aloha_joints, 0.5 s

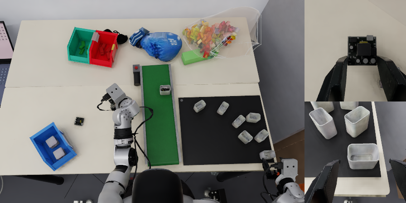R joints 17 -51 -47 28 24 16 60, 181 -447 58, 83 3 -56, 4 -100 -1, 64. L joints -69 -1 25 31 -37 57 76, 411 166 78, 44 45 -78, 66 -75 -6, 35. Camera 30 8 1008, 39 1 -92, 0 -100 -1
[-1.205, -0.009, 0.440, 0.534, -0.650, 0.997, 1.319, 0.43, 0.305, -0.898, -0.817, 0.497, 0.427, 0.285, 1.040, 0.78]

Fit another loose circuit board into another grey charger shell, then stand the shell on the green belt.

[-1.286, 0.353, -0.210, 0.433, -0.751, 1.508, 0.707, 0.27, 0.116, -0.877, -0.681, 0.731, 0.339, 0.136, 1.006, 0.76]
